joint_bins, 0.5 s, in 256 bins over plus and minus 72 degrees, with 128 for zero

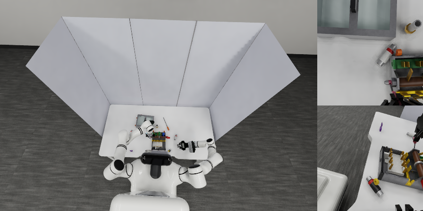R joints 22 90 -118 -33 119 74 -146, 285 -205 91, 6 74 -66, 95 17 27, 12. L joints -67 -110 130 56 -56 -78 -56, 355 78 97, 5 0 -100, 4 -100 0, 6. Camera -82 -11 1504, 50 2 -87, 6 -100 1

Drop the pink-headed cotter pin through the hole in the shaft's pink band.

128 128 128 128 128 128 128 45 128 127 128 126 128 129 129 0
